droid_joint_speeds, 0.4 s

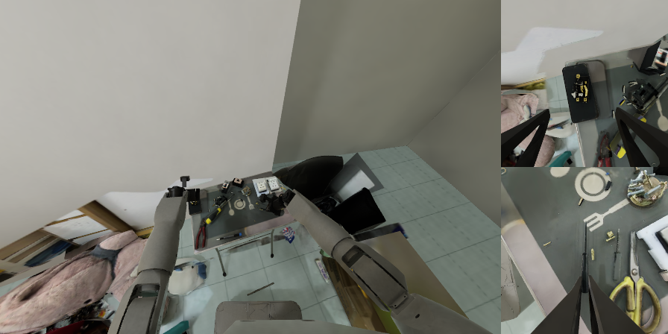R joints -26 -14 42 49 16 -15 49, 600 -53 50, 12 47 -87, 96 -27 -1, 9. L joints 11 16 1 -68 12 51 3, 644 391 131, 48 5 -88, 9 -100 0, 89. Torso joints -240. Base. Camera 160 59 970, 64 -1 -77, -1 -100 1

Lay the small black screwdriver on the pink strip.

[0.02, -0.24, 0.19, 0.19, 0.12, 0.42, 0.31, 1.00, 0.00, 0.00, 0.00, 0.00, 0.00, 0.00, 0.00, 0.00, 0.000, 0.000, 0.000, 0.000]
